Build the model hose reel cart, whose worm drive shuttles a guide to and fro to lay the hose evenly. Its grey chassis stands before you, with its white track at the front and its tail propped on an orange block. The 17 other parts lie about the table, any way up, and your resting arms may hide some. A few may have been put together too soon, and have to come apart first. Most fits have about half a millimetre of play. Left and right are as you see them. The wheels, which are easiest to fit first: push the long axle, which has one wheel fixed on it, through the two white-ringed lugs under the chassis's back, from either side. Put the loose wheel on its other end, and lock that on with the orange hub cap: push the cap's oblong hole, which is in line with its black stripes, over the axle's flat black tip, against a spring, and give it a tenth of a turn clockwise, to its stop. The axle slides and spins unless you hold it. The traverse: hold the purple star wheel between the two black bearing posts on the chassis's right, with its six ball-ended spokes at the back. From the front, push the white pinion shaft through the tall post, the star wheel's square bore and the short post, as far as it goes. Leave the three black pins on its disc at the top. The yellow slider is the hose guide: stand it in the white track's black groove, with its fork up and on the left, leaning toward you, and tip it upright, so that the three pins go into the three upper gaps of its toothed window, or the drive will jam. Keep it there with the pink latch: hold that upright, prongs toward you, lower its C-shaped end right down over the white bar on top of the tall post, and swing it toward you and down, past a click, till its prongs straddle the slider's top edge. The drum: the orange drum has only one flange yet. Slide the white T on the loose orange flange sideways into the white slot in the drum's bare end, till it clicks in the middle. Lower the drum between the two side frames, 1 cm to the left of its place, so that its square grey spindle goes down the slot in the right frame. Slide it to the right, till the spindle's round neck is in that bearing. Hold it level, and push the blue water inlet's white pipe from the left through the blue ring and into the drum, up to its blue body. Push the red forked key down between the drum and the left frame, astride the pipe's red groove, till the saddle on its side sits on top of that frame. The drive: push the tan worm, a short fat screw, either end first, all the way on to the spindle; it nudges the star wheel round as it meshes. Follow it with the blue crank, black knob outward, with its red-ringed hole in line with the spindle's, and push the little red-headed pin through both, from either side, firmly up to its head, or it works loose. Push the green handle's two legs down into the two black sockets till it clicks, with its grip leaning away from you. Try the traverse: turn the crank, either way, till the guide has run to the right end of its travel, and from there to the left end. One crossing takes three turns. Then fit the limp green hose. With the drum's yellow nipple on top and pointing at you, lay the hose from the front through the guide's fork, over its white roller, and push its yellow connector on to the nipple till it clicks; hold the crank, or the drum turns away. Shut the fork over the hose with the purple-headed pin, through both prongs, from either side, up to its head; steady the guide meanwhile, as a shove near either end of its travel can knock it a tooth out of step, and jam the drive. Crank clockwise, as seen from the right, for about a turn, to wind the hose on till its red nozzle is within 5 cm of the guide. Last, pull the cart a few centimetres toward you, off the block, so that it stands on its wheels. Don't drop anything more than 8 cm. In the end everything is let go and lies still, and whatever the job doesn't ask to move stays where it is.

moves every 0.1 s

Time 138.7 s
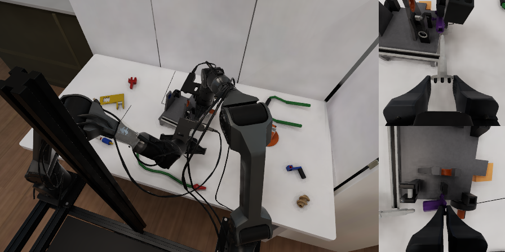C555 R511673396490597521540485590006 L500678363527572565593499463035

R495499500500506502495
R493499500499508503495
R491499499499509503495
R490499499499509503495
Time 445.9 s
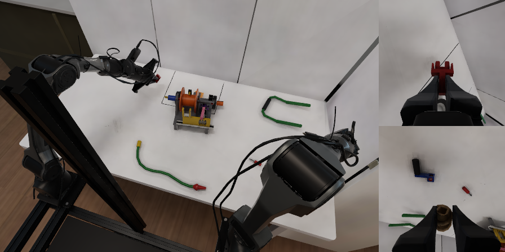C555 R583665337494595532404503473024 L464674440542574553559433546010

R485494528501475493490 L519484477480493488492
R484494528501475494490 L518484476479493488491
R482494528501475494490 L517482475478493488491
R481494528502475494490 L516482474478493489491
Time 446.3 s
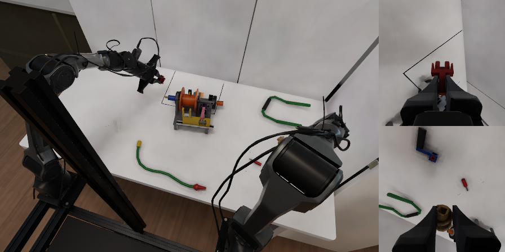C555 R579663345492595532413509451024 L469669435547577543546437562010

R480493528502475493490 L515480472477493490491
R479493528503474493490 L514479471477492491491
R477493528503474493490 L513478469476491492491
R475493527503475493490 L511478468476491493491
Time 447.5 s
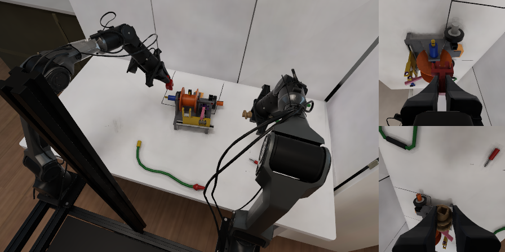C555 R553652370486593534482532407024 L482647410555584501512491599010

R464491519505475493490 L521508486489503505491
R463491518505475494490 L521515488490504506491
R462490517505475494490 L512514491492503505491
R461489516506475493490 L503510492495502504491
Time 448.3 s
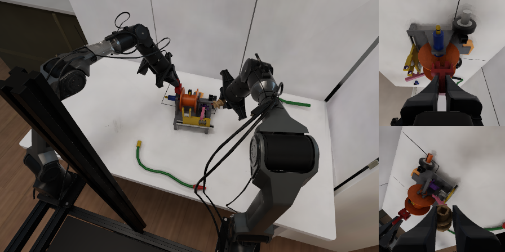C555 R530645378480591535533540415024 L489650408552585492516499599010

R456489508507475494490 L496504496498500502491
R456489507507475494490 L497503498
R469493505505483495490 L498503499
R469493503505483495490 L498502499
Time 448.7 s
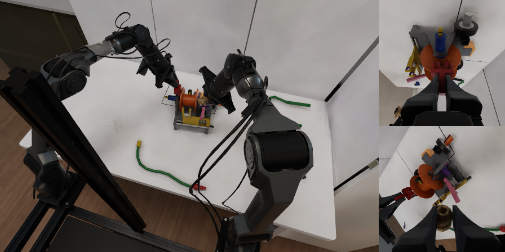C555 R516640380475590536556543430024 L488651407551585491516501599010

R465491502506481495490 L499501499
R472493503505484496490
R467492501506483497490
R464491500507482496490
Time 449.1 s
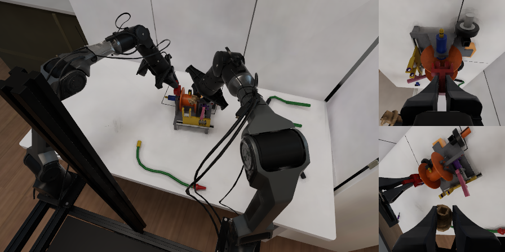C555 R507637380473589536569544443024 L488651407551586490516501599010

R470493501506485497490
R467503502506483497490
R467513503505482498490
R473513504505485498490
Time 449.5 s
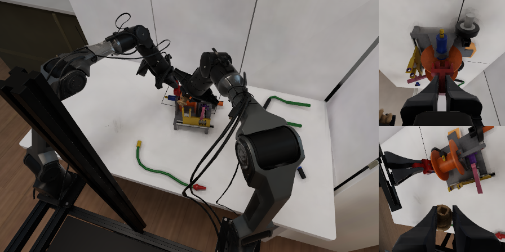C555 R499637380470589535579544457024 L488651407551586490516502599010

R478517504504488499490
R483520503503491500490
R485521503503492501490
R486520503503493501490
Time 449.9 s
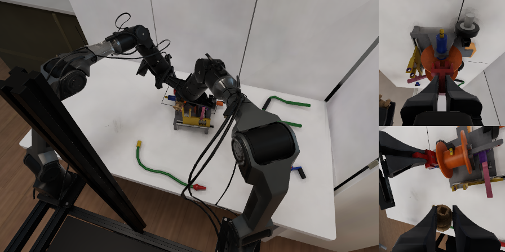C555 R494643380467588533584544467024 L488651407551586490516501599010

R488516503503494501490
R489513504503496501490
R490511503502496501490
R490510503502496501490
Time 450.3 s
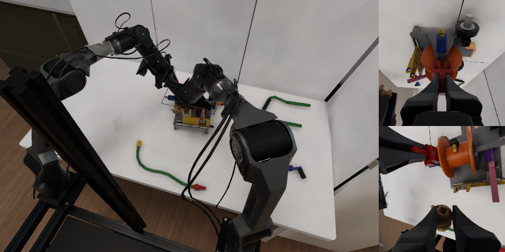C555 R492647380466588533585544471024 L488651407551586490516501599010

R490511502502496501490
R490511502502496501490
R491509503502497501490
R493506503
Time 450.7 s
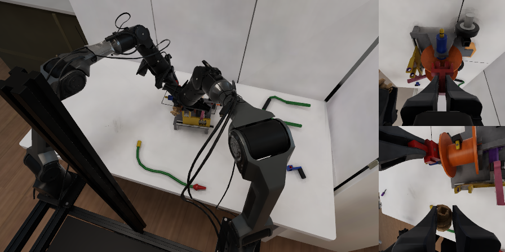C555 R491649380465588532586544474024 L488651407551586490516501599010

R494503502
R494503502
R494502502
R494502502
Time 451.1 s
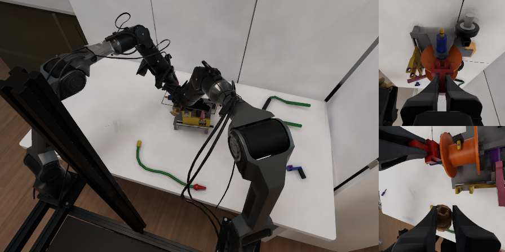C555 R491650381464587533586545475024 L488651407551586491516501599010

R496502502
R498502501
hold
hold
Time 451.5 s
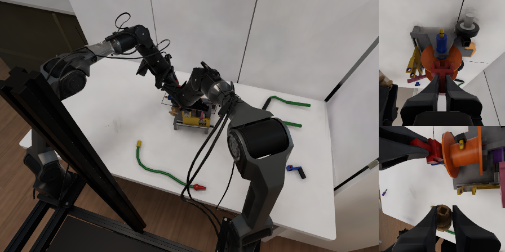C555 R490650381463587533586545476024 L488651407551586491516501599010

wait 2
L501502499
L502504498
L502505497
L504506497
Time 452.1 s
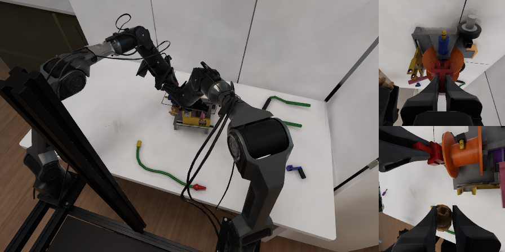C555 R490650381463587533586545476024 L488652406550586490516503599010

L504504499
L503502500
L502501501
L502500501
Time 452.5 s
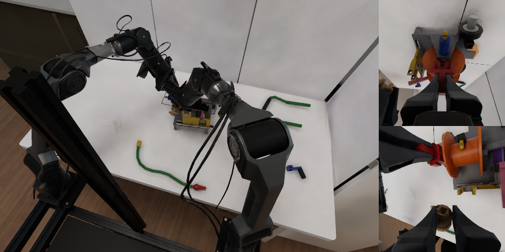C555 R490650381463587533586545476024 L488653405550586490516502599010

L503502501
L503504501
L502507501
L502509500500501500491
L502510500
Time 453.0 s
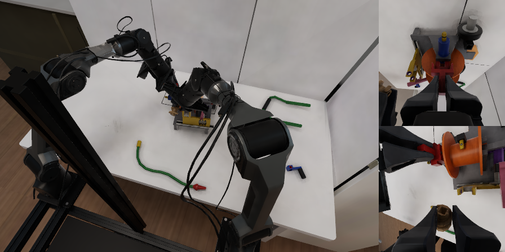C555 R490650381463587533586545476024 L488654406550586490516502599010

L502511500500501501491
L502511500
L502513500
L502516500498501502491
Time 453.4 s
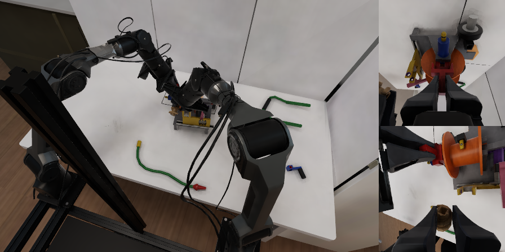C555 R490650381463587533586545476024 L489655405550586491516501599010

L501514501
L501515501
L501514501499501502491
L500512501
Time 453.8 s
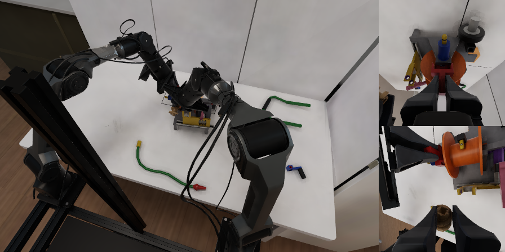C555 R490650381463587533586545476024 L489657405549586490516503599010

L501514501
L501516501499501503491
L501515501
L500514500
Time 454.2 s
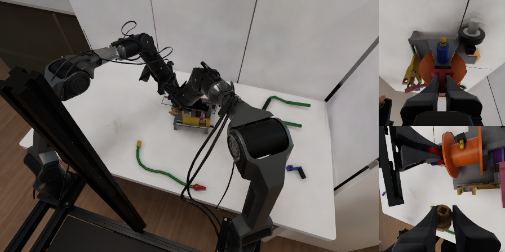C555 R490650381463587533586545476024 L489659406548587489516503599010

L500510500
L500509500
L500509500
L500509500
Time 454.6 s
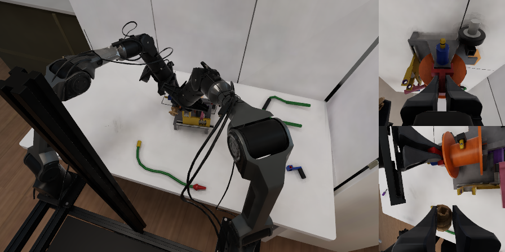C555 R490650381463587533586545476024 L489660406548587489517503599010

L500507500
L500504500
L500503500
L500503500
L500502500
L500502500
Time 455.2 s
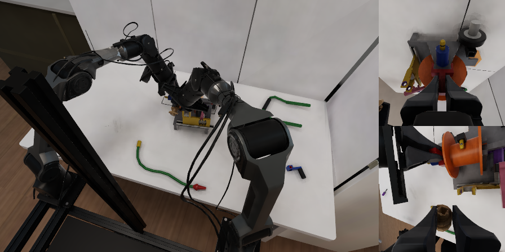C555 R490650381463587533586545476024 L489660406547587489517504598010

L500502499
L500502499
L500502500
R513494504499505501490 L500500500
R526488509497510502490 L500499500
R536483512496514503490 L500498500
R529483510498511503490 L500498500
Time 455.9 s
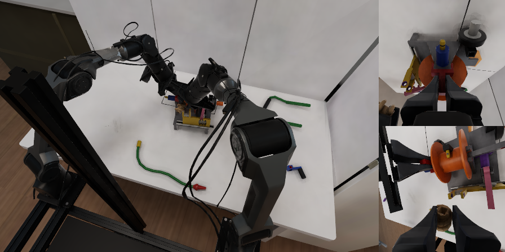C555 R496649383465588533583545468024 L489660406547587488517504598010

R531484509498513503490 L500498500500500500519
R534485509497516504490 L500498500500500500520
R529486508497514504490 L500498501501500500515
R527494508497516505490 L499498501
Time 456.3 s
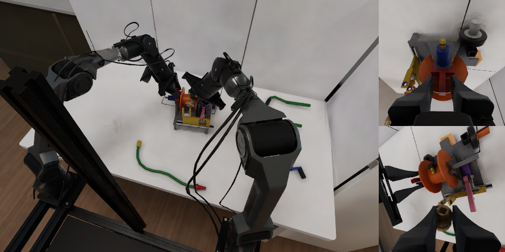C555 R506647386468588535575546453024 L490661406547588488518504598028

R525501507496518506490 L499498501
R527506508495521506490 L492485504502498498500
R529510508495523506490 L484472506505496496500
R521508506497517505490 L485474506505496497500
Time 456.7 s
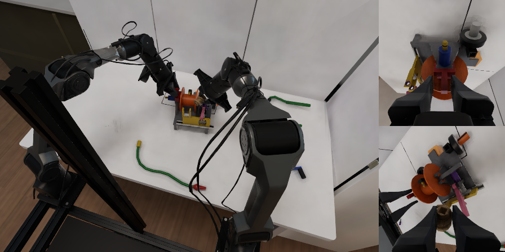C555 R514648387470588537561547437024 L487658405547588490517503599028

R521509505497517505490 L485465512507496495500
R523510506496518505490 L484461516507496495500
R519508505497515504490 L488468512506497495500
R521509505497516504490 L493478522504498496500
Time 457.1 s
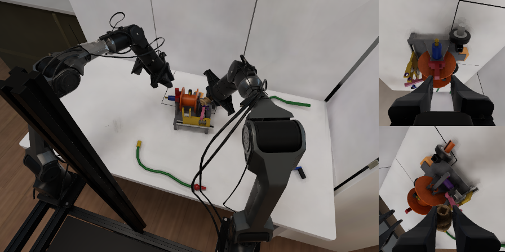C555 R519651388472588538549547427024 L483651409550587496513497599028

R523510504497518505490 L497488533503498496500
R520508504497515504490 L499492528502499496500
R519508503497515504490 L501507524499500497500
R519508503498515504490 L504517522498500497500
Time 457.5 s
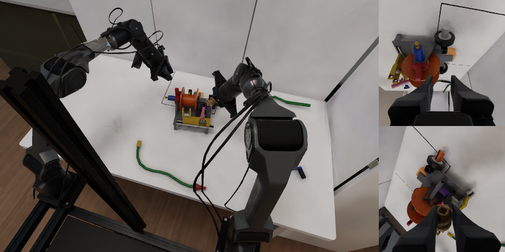C555 R525654389475588540534546418024 L483652420552586499510495599028

R521509502498516505490 L508522522497500496500
R522509502498517505490 L509528512497502499500
R522509502497517505490 L510530501498505501500
R522509502497517505490 L511531494498506503500
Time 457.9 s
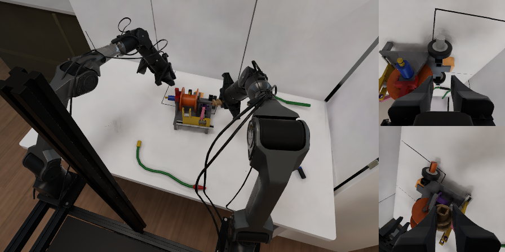C555 R531657389478588541518545412024 L485665423550586494512500599028

R522514504497519505490 L510517494499505502500
R522519507496521506490 L507504496501503500500
R514521511496518506490 L504493499502502499500
R506520512497514505490 L503490501502501498500
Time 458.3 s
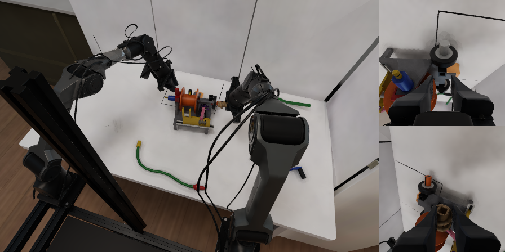C555 R536664391481589540498541409024 L486670422548587492515502599028

R501516513499509503490 L502490500
R499510514500507502490 L503489501502501498500
R498506513500505502490 L503490500
R498504511500504502490 L503491500
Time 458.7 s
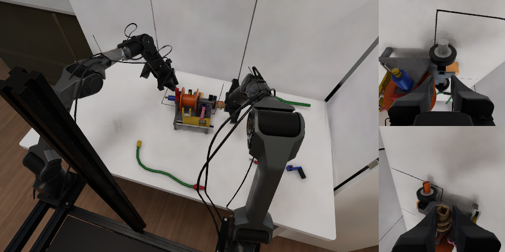C555 R536669393481590540490539408024 L486669422548587492515500599028

R498504509501504501490 L502494500
R498504509501504501490 L501496500
R498504509501504501490
R498504508500503501490
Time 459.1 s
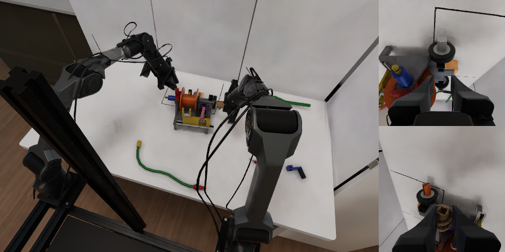C555 R535671395482590540487538408024 L487668422549587493515499599028

R499501507
R500498505
R500497504
R500497503
R500496504
R500497504
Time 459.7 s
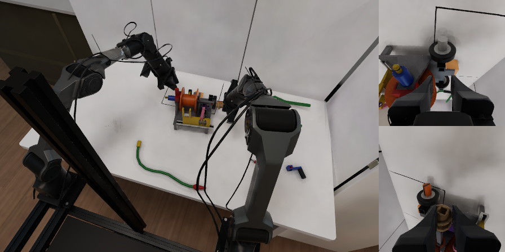C555 R535671396482590540485538409024 L487668422549587493516500599028

R500497503
R500499501
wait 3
L504506499
L508512498
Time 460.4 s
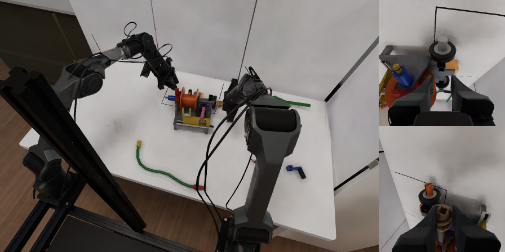C555 R535671397482590541485538409024 L487668422549587493516500599028

L507512498
L508515498
L508518499
L508520499
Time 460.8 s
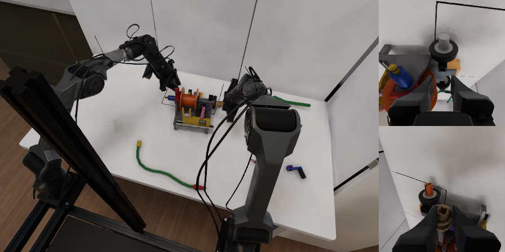C555 R535671397482590541485538409024 L489670421549587492516499599028

L506517500
L506515500
L505514500
L506514500
